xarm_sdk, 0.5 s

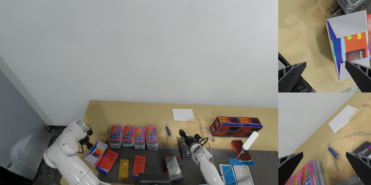R 478 -289 221, 84 15 -51, -26 -72 -64, 89. L 393 458 155, 0 0 -100, -62 -79 0, 89. Camera -74 69 1292, 68 0 -74, 3 -100 2
right.set_servo_cartesian([478.1, -289.0, 220.6, -128.5, -34.6, -55.4])
right.set_gripper_position(847)
left.set_servo_cartesian([393.2, 458.2, 154.8, 179.9, -0.2, -38.1])
left.set_gripper_position(844)

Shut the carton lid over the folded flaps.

finish()
